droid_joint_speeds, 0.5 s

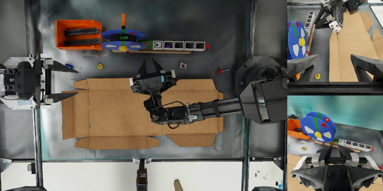R joints 15 27 8 -61 79 118, 66 -25 119, 86 12 -49, 19 -98 9, 21. L joints 0 -56 63 0 25 1, -4 211 222, -2 -85 -53, -100 3 0, 54. Camera -22 5 864, -3 -1 -100, 0 -100 1

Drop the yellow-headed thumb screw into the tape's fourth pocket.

[-0.04, 0.14, -0.43, 0.34, -0.14, -0.47, 0.62, -0.01, -0.01, -0.03, 0.04, 0.45, -0.05, 0.00]
